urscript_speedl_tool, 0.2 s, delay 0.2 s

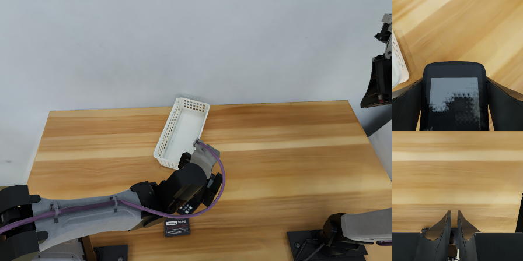R 419 419 350, -4 88 48, 100 0 7, 8. L 52 658 240, 56 54 63, 79 -10 -61, 75. Camera 742, 3 85 53, 100 -4 0

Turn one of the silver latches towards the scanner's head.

speedl(in_tool([0.000, 0.000, 0.000, 0.00, 0.00, 0.00]), a=5) # right
rq_move(234) # right
speedl(in_tool([0.016, 0.021, -0.050, -0.13, -0.42, -0.55]), a=5) # left
rq_move(156) # left
